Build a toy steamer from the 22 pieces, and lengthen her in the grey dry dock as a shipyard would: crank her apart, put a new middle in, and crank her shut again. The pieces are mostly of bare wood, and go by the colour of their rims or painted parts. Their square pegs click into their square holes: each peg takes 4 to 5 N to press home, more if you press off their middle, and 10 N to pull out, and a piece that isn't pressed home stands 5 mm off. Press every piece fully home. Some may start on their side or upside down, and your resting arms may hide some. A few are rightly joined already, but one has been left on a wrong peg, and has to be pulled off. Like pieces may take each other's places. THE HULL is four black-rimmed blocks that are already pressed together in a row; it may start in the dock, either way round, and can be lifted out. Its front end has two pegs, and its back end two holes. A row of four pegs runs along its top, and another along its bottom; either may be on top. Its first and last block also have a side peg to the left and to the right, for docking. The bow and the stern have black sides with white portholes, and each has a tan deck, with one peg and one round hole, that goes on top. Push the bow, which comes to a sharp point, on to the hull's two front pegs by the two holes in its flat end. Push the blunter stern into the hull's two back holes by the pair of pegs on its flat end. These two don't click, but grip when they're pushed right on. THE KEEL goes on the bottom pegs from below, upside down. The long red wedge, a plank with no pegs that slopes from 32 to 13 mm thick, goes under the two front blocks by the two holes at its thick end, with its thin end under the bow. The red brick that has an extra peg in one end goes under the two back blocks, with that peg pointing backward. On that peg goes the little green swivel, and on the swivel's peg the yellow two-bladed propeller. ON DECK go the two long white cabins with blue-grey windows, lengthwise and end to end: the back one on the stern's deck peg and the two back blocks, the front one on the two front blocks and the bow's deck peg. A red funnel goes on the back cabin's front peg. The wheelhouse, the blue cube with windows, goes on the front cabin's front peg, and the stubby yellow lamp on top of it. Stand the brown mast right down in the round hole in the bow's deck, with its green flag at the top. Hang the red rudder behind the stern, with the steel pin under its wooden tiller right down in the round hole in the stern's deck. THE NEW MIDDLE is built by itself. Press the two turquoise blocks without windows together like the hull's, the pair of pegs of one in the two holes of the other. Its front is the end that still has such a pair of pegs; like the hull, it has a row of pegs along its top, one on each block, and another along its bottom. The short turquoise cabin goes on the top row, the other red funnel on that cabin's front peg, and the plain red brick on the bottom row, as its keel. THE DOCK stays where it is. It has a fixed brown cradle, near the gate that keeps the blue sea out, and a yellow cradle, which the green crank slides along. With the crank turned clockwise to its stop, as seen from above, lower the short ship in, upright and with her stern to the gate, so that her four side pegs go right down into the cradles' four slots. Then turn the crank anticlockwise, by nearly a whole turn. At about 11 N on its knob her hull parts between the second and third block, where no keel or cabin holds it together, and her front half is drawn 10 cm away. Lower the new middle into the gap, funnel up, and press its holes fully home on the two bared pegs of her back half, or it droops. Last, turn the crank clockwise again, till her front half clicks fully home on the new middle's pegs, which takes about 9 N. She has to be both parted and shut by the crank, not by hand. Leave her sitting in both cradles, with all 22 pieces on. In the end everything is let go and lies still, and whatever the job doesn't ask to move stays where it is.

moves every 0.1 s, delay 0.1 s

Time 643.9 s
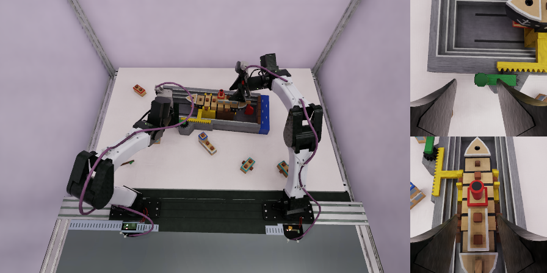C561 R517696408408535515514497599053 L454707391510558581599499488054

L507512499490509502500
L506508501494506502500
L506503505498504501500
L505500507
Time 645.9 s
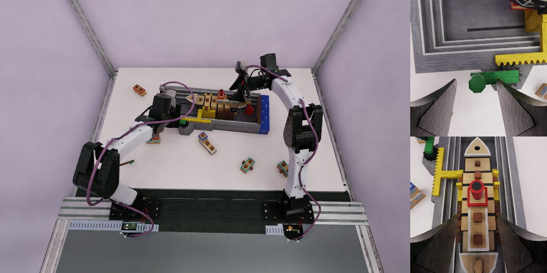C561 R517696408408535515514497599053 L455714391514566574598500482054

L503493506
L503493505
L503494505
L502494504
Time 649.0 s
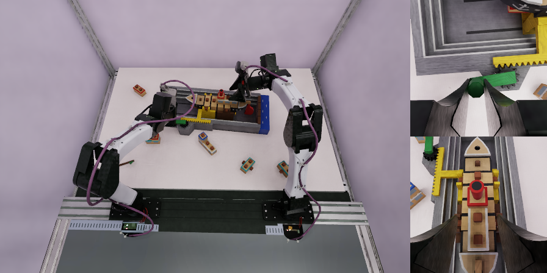C561 R517696408408535515514497599053 L456712391515565574598500481018

L498550429469508505490
L503530448482505502490
L508510468495503499490
L507505471499501500490
L505499476501499500490
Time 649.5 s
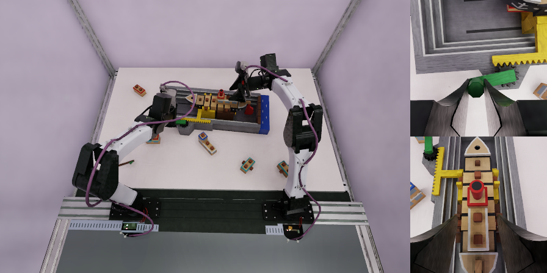C561 R517696408408535515514497599053 L456712389514565575598500481018

L505500481
L504501488
L504501490
L504501490
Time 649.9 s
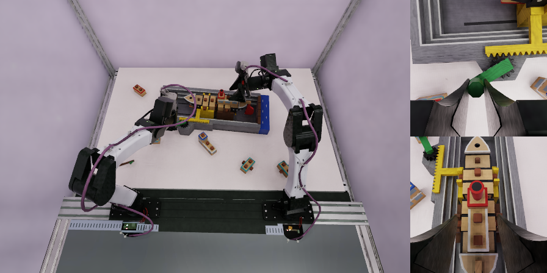C561 R517696408408535515514497599053 L456712386513565575598500483018

L504501491
L504501491
L503501492
L502501494
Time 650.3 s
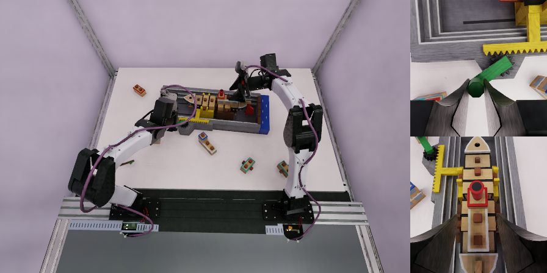C561 R517696408408535515514497599053 L456712385513565575598500482018

L502501494
L502501494
L502501494
L502501494
L502501495
L500500497
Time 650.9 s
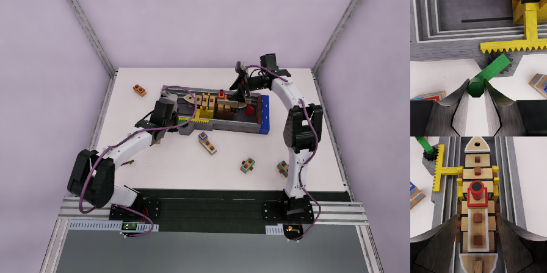C561 R517696408408535515514497599053 L457712384514565575598500481018

L500500499
hold
hold
L504501494
L510501488
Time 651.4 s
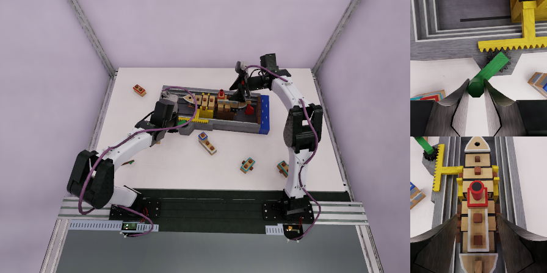C561 R517696408408535515514497599053 L457712384515565575598500481018

L516501486
L520501486
L521501491
L522500495
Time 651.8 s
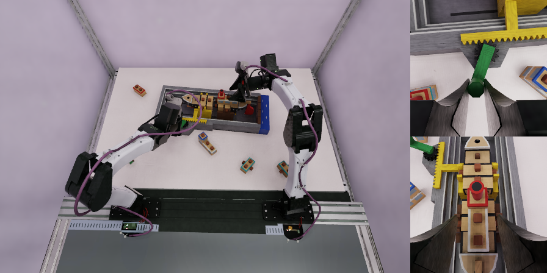C561 R517696408408535515514497599053 L464712379516565575598500479018

L521500500
L522500503499497501490
L523500507
L523500511
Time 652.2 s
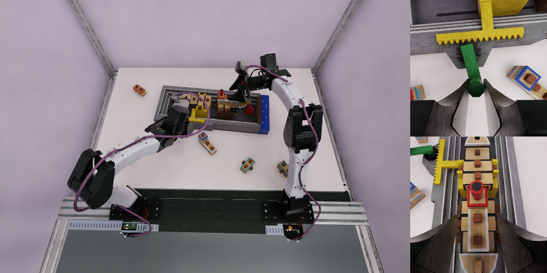C561 R517696408408535515514497599053 L470712378516564575598500479018

L521500515
L519500519
L516499522
L514499525
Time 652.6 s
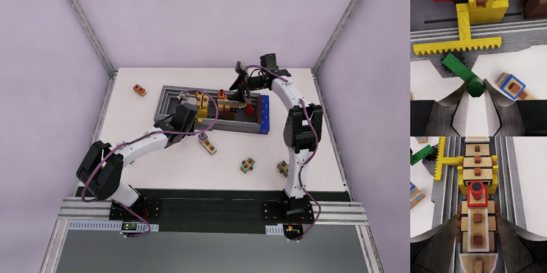C561 R517696408408535515514497599053 L477712382516565575598500479018

L510499528
L507499530
L502499532
L500499532
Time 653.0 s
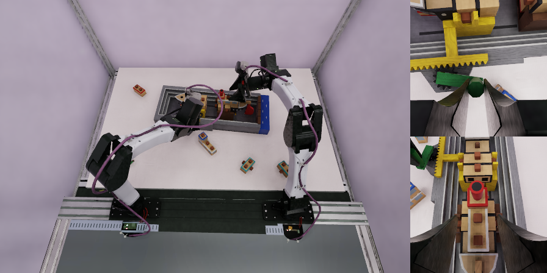C561 R517696408408535515514497599053 L480712388515565575598500481018

L496499532
L492499532
L486499532
L482499532
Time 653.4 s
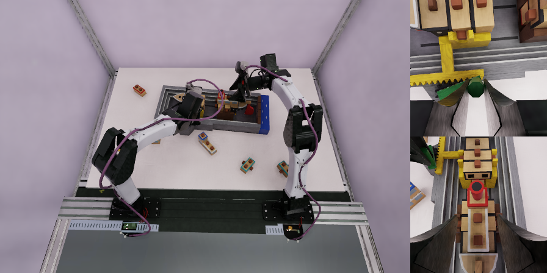C561 R517696408408535515514497599053 L480712394516565574598500479018

L477499530
L472499528501497500490
L467499525501496500490
L462500523501494501490
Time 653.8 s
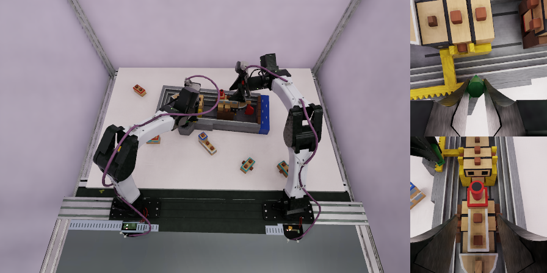C561 R517696408408535515514497599053 L478712398520565573596499474018

L457500519501493501490
L453500514501492501490
L451500506500492501490
L454501498499493502490
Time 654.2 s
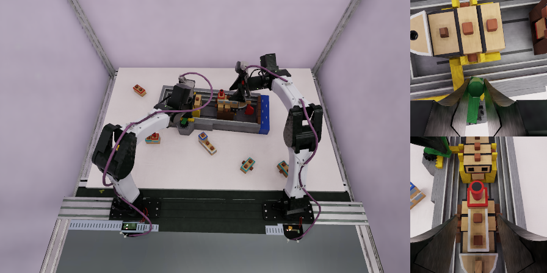C561 R517696408408535515514497599053 L470712403519563575597499476018

L461501490498495502490
L469501486498497501490
L476501485
L481501485
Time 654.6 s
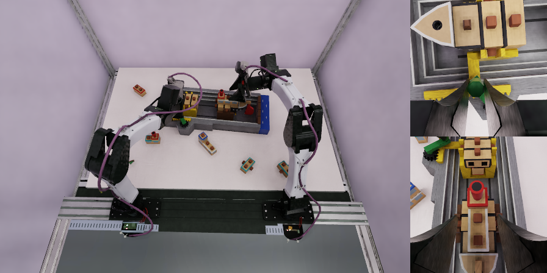C561 R517696408408535515514497599053 L461712401515563576598500482018

L487501488
L491501491
L493501494
L494501496
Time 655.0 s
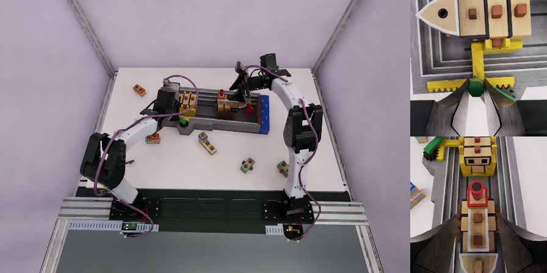C561 R517696408408535515514497599053 L458712399514563576598500482018

L495500496
L496500496
L495500496
L495501496
L495501497
L495501496
L495500497
L495501496
L495500496
L495501496
L495500497
L495501496
L495500497
L495500496
L495501496
L497500498499501501504
L499500499499500500500
L499500500500500500516
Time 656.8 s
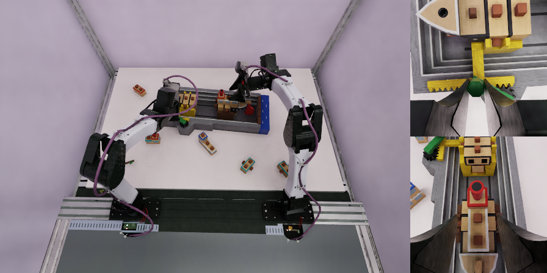C561 R517696408408535515514497599053 L458712399514563576598500482018

L498500501500500500516
L498500501500500500535
L498500501500499500523
L497500501500499500516
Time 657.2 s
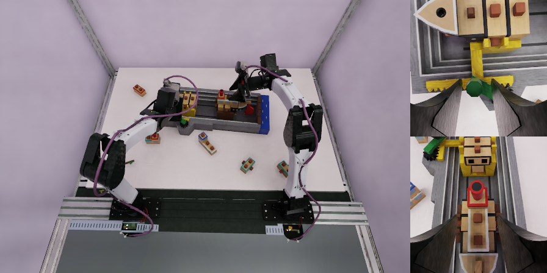C561 R517696408408535515514497599053 L459712398515563576598499482054

L497500501
L496500501
L496500501
L496500501
L496499501500499500515
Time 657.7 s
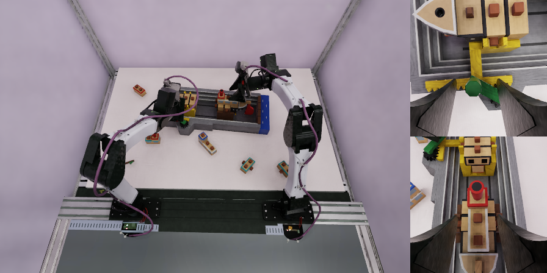C561 R517696408408535515514497599053 L459712398515563576598499481054

L496498500500499500515
L495492496500499500511
L494486491
L492477482
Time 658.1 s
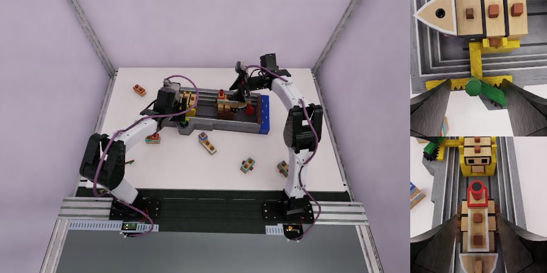C561 R517696408408535515514497599053 L459710398515562577598499481069

L491472475
L491476474497499501500
L491483476496498502500
L491495485495498502500
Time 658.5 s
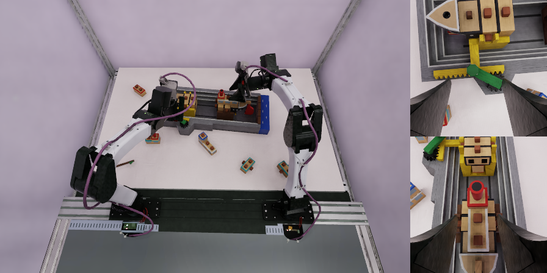C561 R517696408408535515514497599053 L458700391517560578598498480069

L492502492495497502500
L493503497496497502500
L494502500497497502500
L495500501498497501500
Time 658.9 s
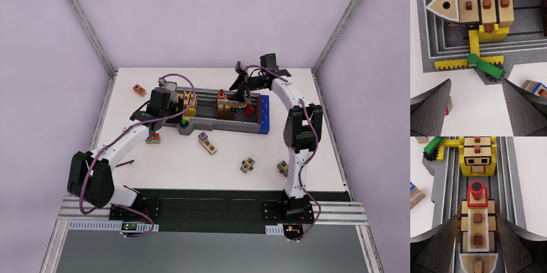C561 R517696408408535515514497599053 L458700389517562576598499480069

L495499502499497501500
L495499502499497501500
L495499502499497501500
L495499502499497501500
L495499502499497501500
L495499503499497501500
L496498503
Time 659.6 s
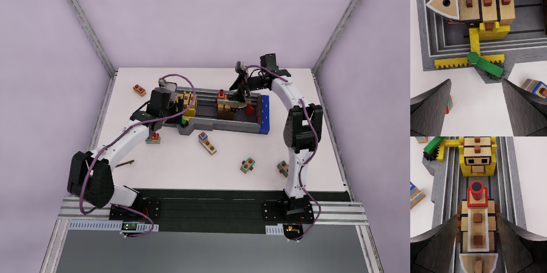C561 R517696408408535515514497599053 L457701388516563576598499480069

L497498503
L497498504
L497498504
L497498504
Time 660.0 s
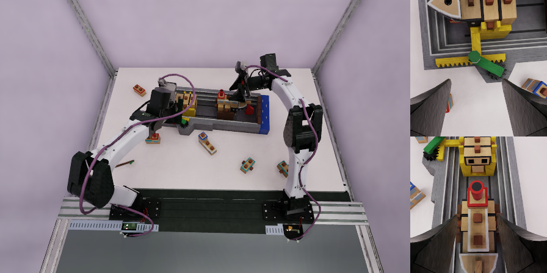C561 R517696408408535515514497599053 L457701388515563576598499481069

R512493503500502500500 L512498498502501500509
R523487507500505500500 L526498492504504500509
R523486507499505500500 L527499491504504500506
R531482510500507500500 L531499490505505499500
R533480511501507501500 L529500489506504499500
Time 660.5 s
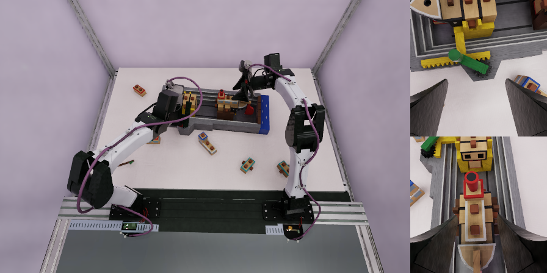C561 R523696410408536518519499598053 L467700385521562576596500473078

R536480511501508500500 L533502487506505499500
R528482508502506500500 L526502490505504499500
R527485508502506500500 L526501491506503498500
R526490508502506500500 L527502491506503498500
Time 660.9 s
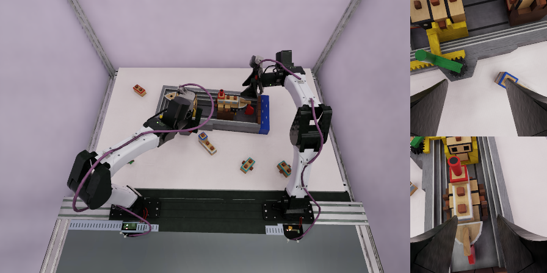C561 R533694414410536525527499596053 L477700380528558576594500466078

R531492509502507500500 L534503488506504498500
R526492508502505500500 L529503490505504498500
R525495508502505500500 L528505492505503498500
R521498507502504500500 L529510493505503499500
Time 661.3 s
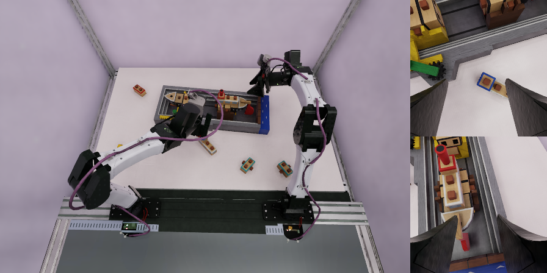C561 R541694416412536531533499594053 L488698375535553577591500459078

R520501507502504500500 L535513489505504500500
R516501506502503500500 L529514491503504500500
R513502506502503500500 L529513491503504500500
R510504505 L529511493504503499500
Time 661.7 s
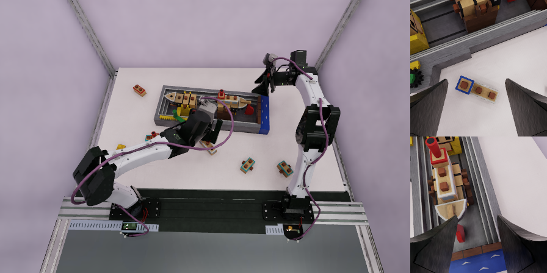C561 R545694417413536534536498593053 L498699370542549576588501452078

R508505504 L536512490505504498500
R507505503 L531511491504504498500
R506506502 L531509492504504498500
R504505502 L532507494505503497500
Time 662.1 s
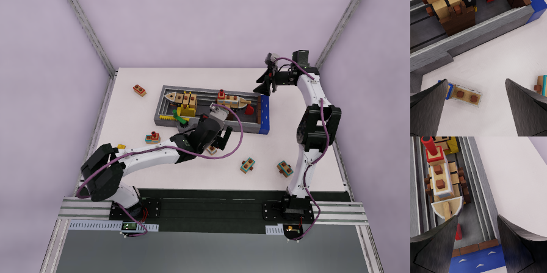C561 R547694418413535535537497593053 L509701365548547575584501446078

R503504501 L539508491506505497500
R502504501 L534507493505504497500
R502504501 L536502493506504496500
R502504501 L538497496507504494500
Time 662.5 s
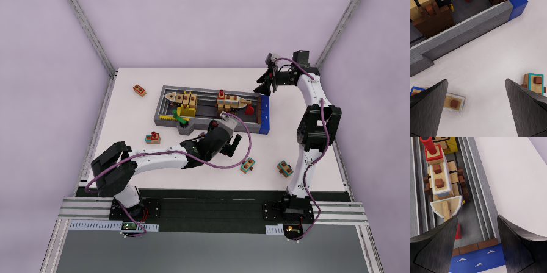C561 R547694418413535535537497593053 L518706360553545572580502440078

R502504501 L545497493507505494500
R502504501 L537499494506505495500
R502504501 L536501494506505496500
R502504501 L536501494506505496500
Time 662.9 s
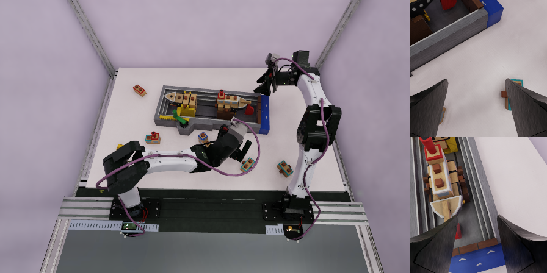C561 R547694418413536535537497593053 L529707355559540570576501436078

R501502501 L544502491507506495500
L537502492506505496500
L536503492506505496500
L537502493506505495500
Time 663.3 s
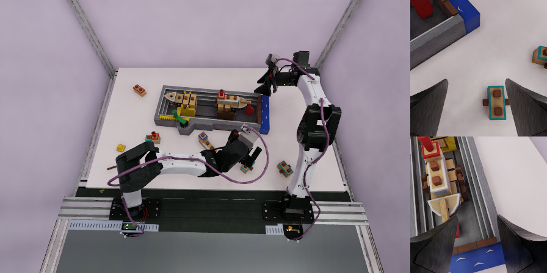C561 R548695419414536536537497593053 L539709350565536567572501430078

L544502492506506494500
L536503492505505495500
L536505491505506496500
L537505491505506495500
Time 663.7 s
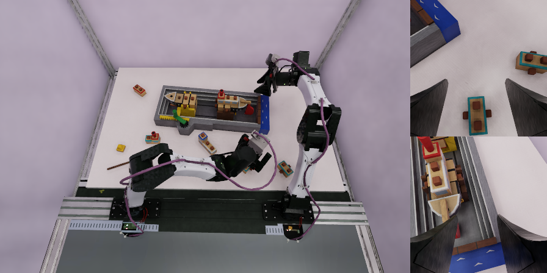C561 R548695419413535535537497593053 L550711346570532564568500426078

L545505489506508494500
L536506490505507495500
L536508487505507496500
L538507487504508495500
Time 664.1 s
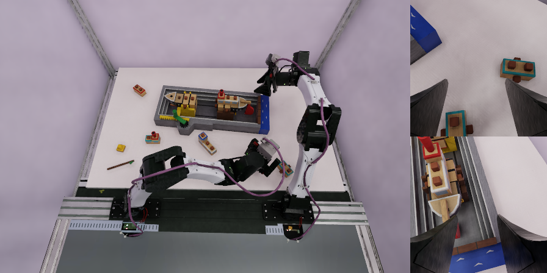C561 R548695419413535535537497593053 L560713343574527561564500423078

L541505487504508494500
L538508486504508495500
L532509488503508496500
L523505492503506497500
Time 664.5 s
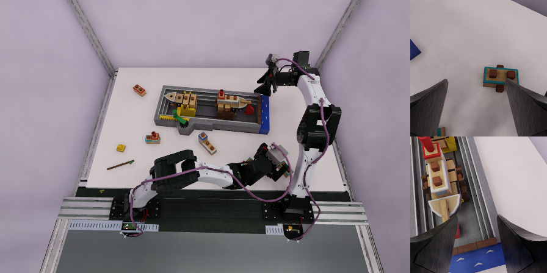C561 R548695419413535535537497593053 L570715338579523557559499419078

L515502496502504498500
L508500499502503498500
L507500499502503499500
L507501500502503499500
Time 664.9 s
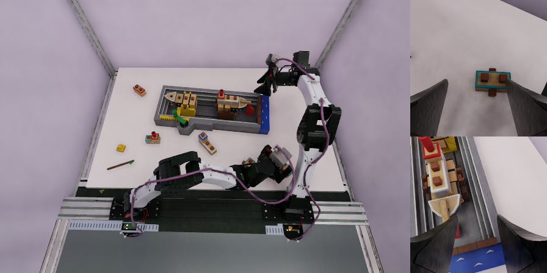C561 R548695419413535535537497593053 L572715338580521556558499418078

L506502500502503499500
L506502500502502499500
L506502500
L506503500
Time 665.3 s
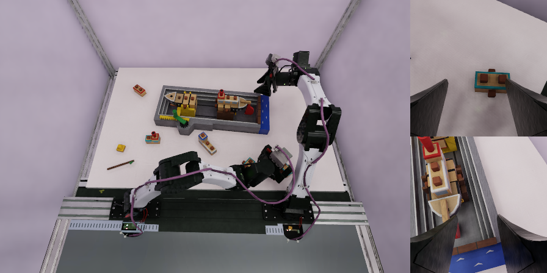C561 R548695419413535535537497593053 L572715338580521556557499418078

L506503500
L506503500
L506503500
L506503500
L505503500
L503503499
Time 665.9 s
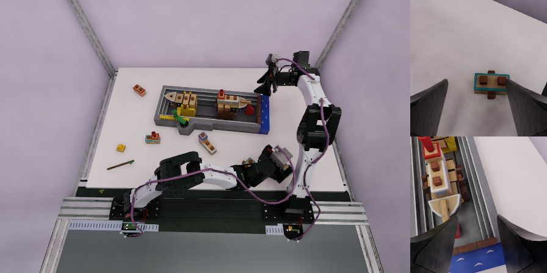C561 R548695419413535535537497593053 L573716338581520556557500418078

hold
hold
hold
hold
